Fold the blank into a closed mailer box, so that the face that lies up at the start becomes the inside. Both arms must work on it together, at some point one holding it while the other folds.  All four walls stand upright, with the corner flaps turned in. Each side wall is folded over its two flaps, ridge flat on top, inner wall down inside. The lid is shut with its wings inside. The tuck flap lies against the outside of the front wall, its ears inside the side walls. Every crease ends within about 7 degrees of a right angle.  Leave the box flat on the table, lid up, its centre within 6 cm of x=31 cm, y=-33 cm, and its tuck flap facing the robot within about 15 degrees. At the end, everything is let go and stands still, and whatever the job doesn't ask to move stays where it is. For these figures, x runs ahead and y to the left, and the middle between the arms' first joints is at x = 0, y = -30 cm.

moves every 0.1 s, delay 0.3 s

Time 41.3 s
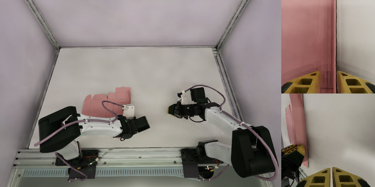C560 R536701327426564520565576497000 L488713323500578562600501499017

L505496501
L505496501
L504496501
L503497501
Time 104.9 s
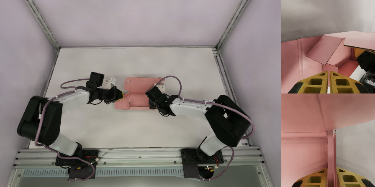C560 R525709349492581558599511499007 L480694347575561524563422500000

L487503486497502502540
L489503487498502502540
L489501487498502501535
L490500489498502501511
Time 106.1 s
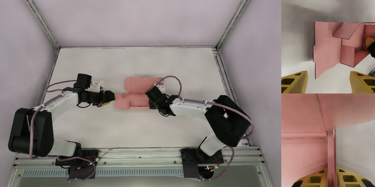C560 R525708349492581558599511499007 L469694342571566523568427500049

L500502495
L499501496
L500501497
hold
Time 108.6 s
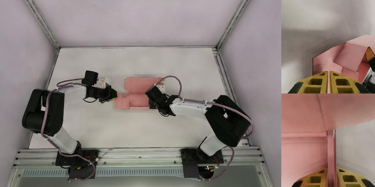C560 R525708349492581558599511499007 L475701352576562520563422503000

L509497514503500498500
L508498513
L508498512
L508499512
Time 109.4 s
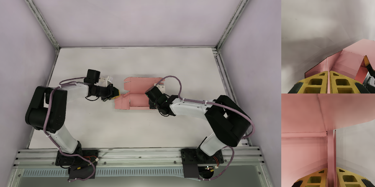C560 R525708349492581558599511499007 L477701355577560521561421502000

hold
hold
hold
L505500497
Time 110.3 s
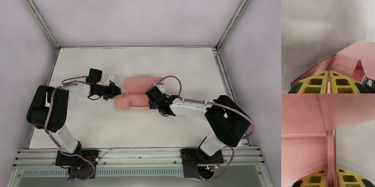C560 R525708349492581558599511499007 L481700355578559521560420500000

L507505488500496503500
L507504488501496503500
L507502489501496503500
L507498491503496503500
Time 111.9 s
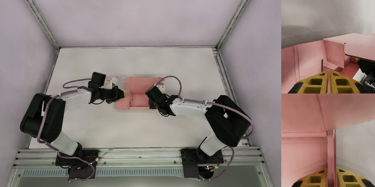C560 R525708349492581558599511499007 L482696349576560525562422500000

L478502482498502504500
L482502482498502503540
L484504481497502503540
L483503482497502502535
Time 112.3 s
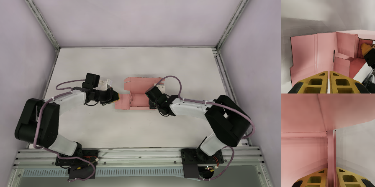C560 R525708349492581558599511499007 L477696346574563524565424500000

L484502484497502502511
L485502484497502501506
L486502483497502501500
L487501483497502501500
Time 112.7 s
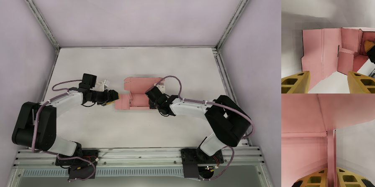C560 R525708349492581558599511499007 L473696344573565524567425500046

L489502484497501501500
L492503485497501501500
L494503486497501500500
L494503487497501500500
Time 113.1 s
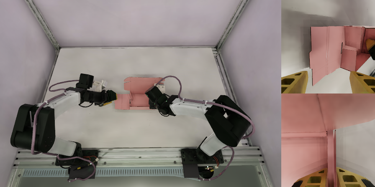C560 R525708349492581558599511499007 L470696343572565524567426499049

L494503488497501500500
L494503488
L496502490
L498501493
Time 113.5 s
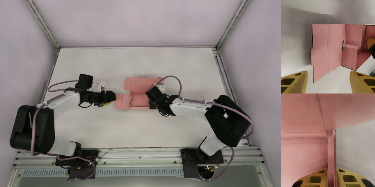C560 R525708349492581558599511499007 L470696342572566523568426500049

L499501497
L500501499
hold
hold
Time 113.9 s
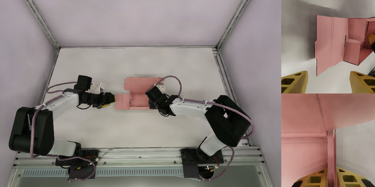C560 R525708349492581558599511499007 L468696340572566521568426501049

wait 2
L502505500
L503509500
L504513501
L506514504
L507515506
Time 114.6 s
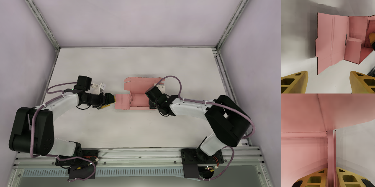C560 R525708349492581558599511499007 L468697339572566521568426501049

L508517506
L507513506
L505508506
L508505506
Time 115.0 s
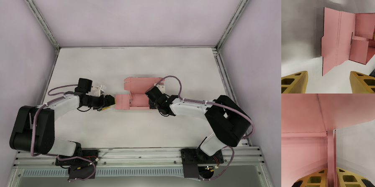C560 R525708349492581558599511499007 L469700338572566521567426501049

L513504505
L516505504
L516506505
L515507506500497502500
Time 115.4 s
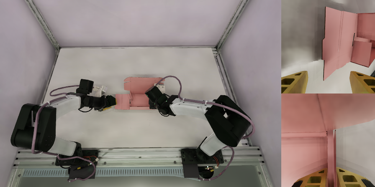C560 R525708349492581558599511499007 L470702338573565521567426500049

L514508507500497503500
L510508507500496503500
L505508508500496503500
L500501509501495503500
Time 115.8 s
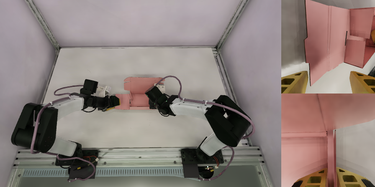C560 R525708349492581558599511499007 L475701338574564519566425499049

L499495509502495503500
L500489508503495503500
L502483509504494502500
L507479508505494502500
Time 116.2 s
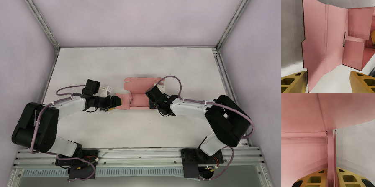C560 R525708349492581558599511499007 L477701338573565520566425500049

L510480508504494502500
L515482509504494503500
L517483511504493503500
L518485513504494502500
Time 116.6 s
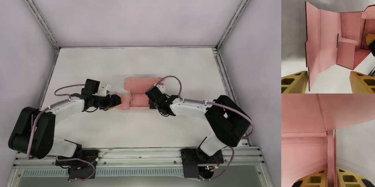C560 R525708349492581558599511499007 L478697338573564524566425500049

L518485516505494501500
L513486518505494501500
L510487518506495500500
L504489519506495500530
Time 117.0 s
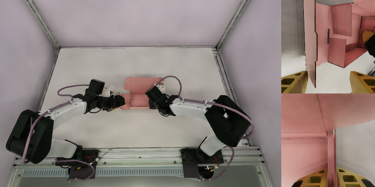C560 R525708349492581558599511499007 L482696336571566524568427501049

L500492519506496500530
L498502519507496500516
L497512517507497500500
L497520516506497500500
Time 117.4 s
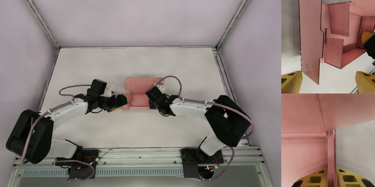C560 R525708349492581558599511499007 L483696336571567524568427503071

L498526513504497501500
L501516513505498500500
L502505515506498500500
L502498515507498500500
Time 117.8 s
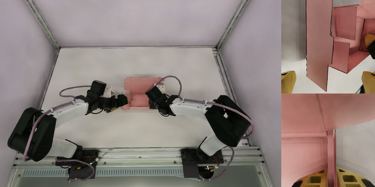C560 R525708349492581558599511499007 L482701337570567525568427503079

L502499513505498500500
L506500512505498501500
L510500511504498501500
L513501510503498501500
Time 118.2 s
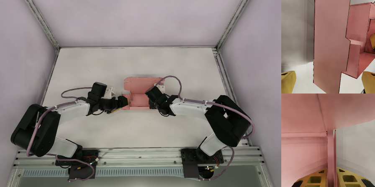C560 R525708349492581558599511499007 L483702338571566526568426502079

L516500509503498501500
L517499510503497501500
L518497512503497500500
L514495514503496500500
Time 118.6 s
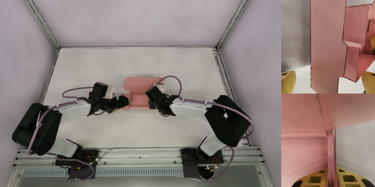C560 R525708349492581558599511499007 L485703338571566526568427501079

L510494515504496500500
L507487516504497500500
L506481515504498500500
L506478515505496500500
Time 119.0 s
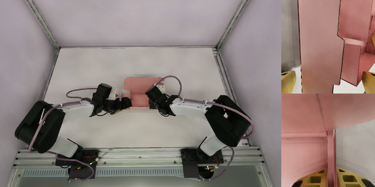C560 R525708349492581558599511499007 L487704337570566525568427501079

L505477513505495500500
L505477512506493500500
L508475513507493500500
L511475514508492500500
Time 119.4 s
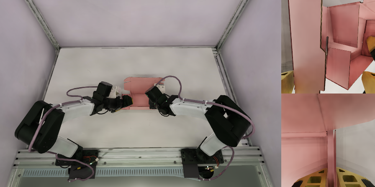C560 R525708349492581558599511499007 L488702339570566527568427501079

L512475515509491500500
L514475516509491500500
L515474518510491499500
L515474520510491498500
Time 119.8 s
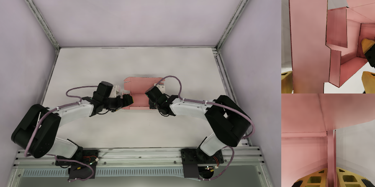C560 R525708349492581558599511499007 L490699339568566532569428501079

L515474521511491497500
L514474521511492497500
L515475521511492496500
L515475521511493496500
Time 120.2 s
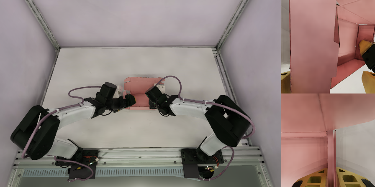C560 R525708349492581558599511499007 L492698339566566536570429502079

L513477519510494496500
L511478518508494497500
L509480517507495497500
L509480516507495497500
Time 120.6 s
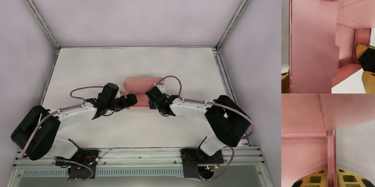C560 R525708349492581558599511499007 L494697341565565540570429501079

L509482515507496497500
L509482515506496497500
L508483513506497497500
L505488509504498497500
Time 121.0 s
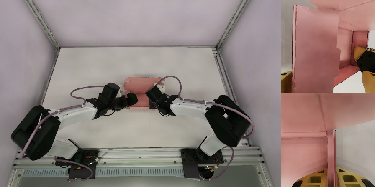C560 R525708349492581558599511499007 L495696342564564542570429502079

L502496504
hold
hold
L500502499
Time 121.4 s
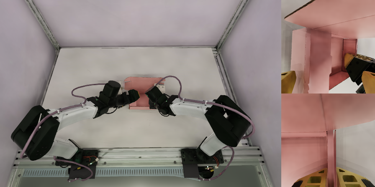C560 R525708349492581558599511499007 L497691345565560547568427499079

L500502499
L500502499
L500502499
L500502499
L500502499
L499502499
L500502499
L500502499
L499502499
L499502499
L499502499
L499502499
L499502499
L499502499
L499502499
R500502500 L499502499
R500504500499500498500 L499502499
R500506500498500497500 L498506500500500502491
R500508500498500496500 L497511500500500504491
R500509500497500495500 L496515501500500505482
R500511500497501494500 L495516501501500505487
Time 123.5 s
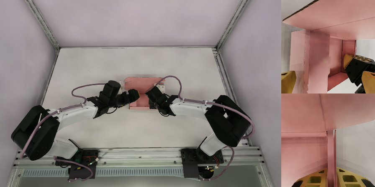C560 R525708349492581558599511499007 L497691346565560548568427500076

R500511501497501494500 L494516501501500505479
R499510501497500494500 L494516501502500505486
R499508501497500495500 L494516501502501505492
R498506501498500496500 L494516501502501505500
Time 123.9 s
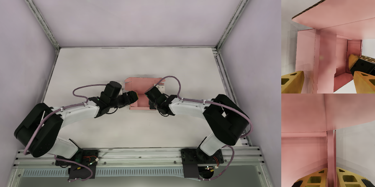C560 R525710349494582557600508499007 L496696346562563547571430501052

R498504501499500497500 L494516501502501506500
R498504501499500497500 L493517501502500506500
R498504501499500497516 L493512501502500505500
R498503501499500498516 L494510499501500504500
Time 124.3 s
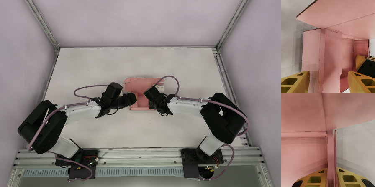C560 R526711349496583556600506498007 L495700346560565546574432501044

R499503500499500498509 L495507498
R501504498 L495506499
R502504497 L495506498
R502503498 L495506498
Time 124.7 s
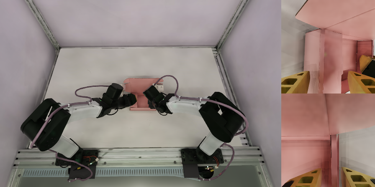C560 R525711350496583556600505498022 L495702347558566547575434500044

R502494496 L496504499
R501487495 L498502500
R501480494
R500473494
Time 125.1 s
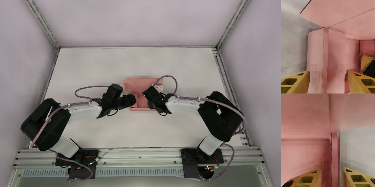C560 R525712349498584555600503499022 L494704346557567547576436500044

R501468494
R501466495502501502500
R505472495
R510479495
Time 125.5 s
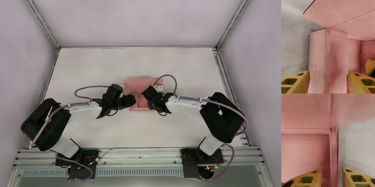C560 R525709348499585553600501499022 L493704346557567548577436499044

R513483495504494503500
R514484496507487506500
R514486495509480508540
R509488498510476510540
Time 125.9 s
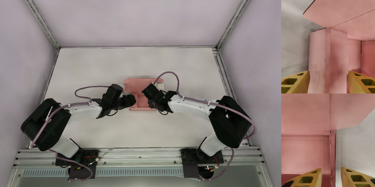C560 R525702347499584554600502500022 L493704346556567548577436499044

R501486502511472512522
R496485503512470512500
R494483505513469513500
R492482505514468514500
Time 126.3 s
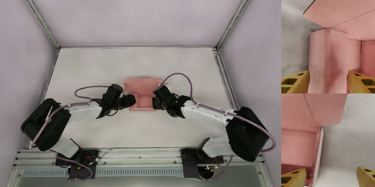C560 R533700345489581558599504513061 L493704346556567548577436499044

R490481507515467514500
R488480508515466514500
R485479508516465514500
R484479508517464514500
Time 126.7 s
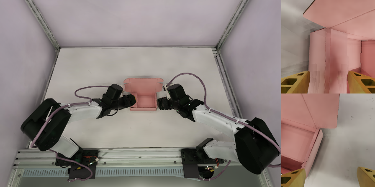C560 R538699348470575559593509536062 L493704346556567548577436499044

R484483507517464514500
R485486506516464514500
R484484505517465514500
R484478505518468514500
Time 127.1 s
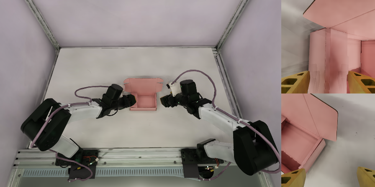C560 R539697353450567555580512558062 L493704346556567548577436499044

R483472507519471513500
R485470509519473513500
R487472509517474513500
R490476507516475513500
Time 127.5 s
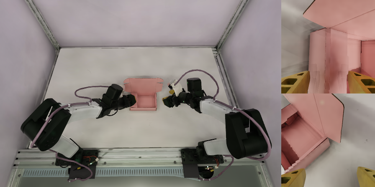C560 R538699355433560544563515576062 L493704346556567548577436499044

R491479501513480511500
R492483495509485509500
R492485491506489508500
R493487493504492507500
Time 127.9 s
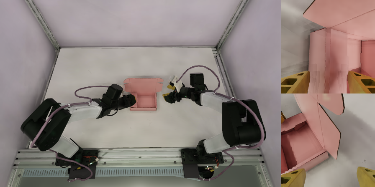C560 R536696360424552539550510586062 L493704346556567548577436499044

R495488494503493507500
R495488494503494507500
R496489495502495506500
R496491496502496505500
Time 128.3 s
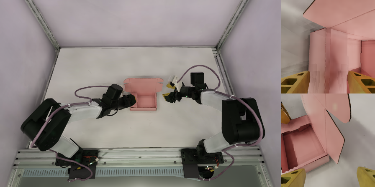C560 R535694360420549536544507589062 L493704346556567548577436499044

R496493497502497504500
R498495498501498502500
R499496500
R500497501
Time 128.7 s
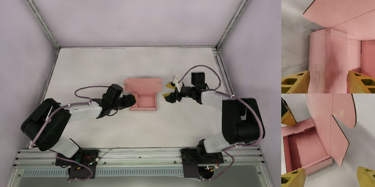C560 R534693359417545533540508591062 L493704346556567548577436499044

R500498501
R500498501
R501498501
R501498501
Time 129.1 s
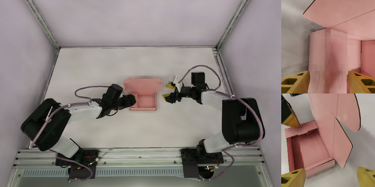C560 R534692359416544532539508592062 L493704346556567548577436499044

R500498501
R500498501
hold
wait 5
L500502501501500505495
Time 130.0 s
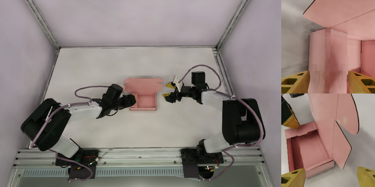C560 R534691359416544532539507592062 L493704346556567548577436499044

L501503502502500510495
L502504503503499516495
L502501506505499519495
L500498510506499520495
L497499510506498521500
L495501510505498522500
